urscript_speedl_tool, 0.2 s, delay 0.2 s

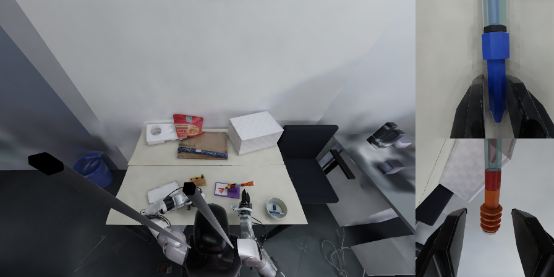R 227 898 367, 16 2 99, -56 -82 11, 36. L -68 1000 336, 38 92 0, 1 0 -100, 14. Camera 1019, 0 75 66, 100 0 0

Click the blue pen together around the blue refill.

speedl(in_tool([0.002, -0.001, -0.001, 0.00, 0.00, 0.00]), a=5) # right
rq_move(141) # right
speedl(in_tool([0.000, -0.002, 0.000, 0.00, 0.00, 0.00]), a=5) # left
rq_move(255) # left
